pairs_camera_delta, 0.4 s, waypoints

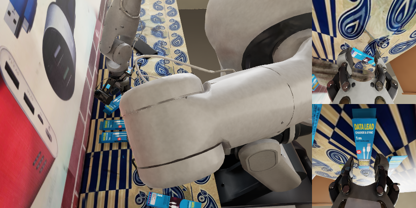R -143 -33 1049, 0 65 76, -76 -49 42, 62. L 9 231 780, 4 68 73, 89 -35 28, 61. Camera 797, 0 -65 -76

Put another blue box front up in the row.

R: position x=+2 y=+5 z=+4 rotation rx=-0.1 ry=-0.1 rz=-0.7 grip=-14 | L: position x=+25 y=+20 z=-17 rotation rx=-2.8 ry=-8.0 rz=-16.2 grip=+1
